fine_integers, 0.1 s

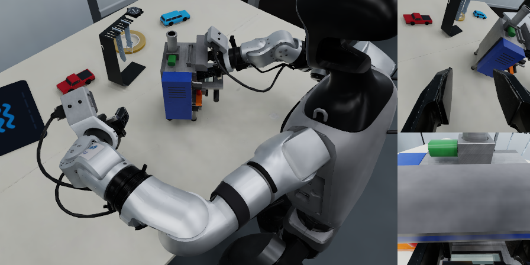R 362 -35 144, 75 57 -33, 61 -79 0, 47. L 330 225 214, 59 -70 -41, -58 -72 38, 44. Camera -78 437 711, 40 -46 -79, -75 -66 0
36215,-3530,14435,-21786,-7406,-15416,4705,33040,22500,21391,21431,-4777,11283,4425

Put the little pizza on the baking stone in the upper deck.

36382,-3241,14431,-21694,-7447,-15439,368,33039,22477,21420,21435,-4759,11281,4473
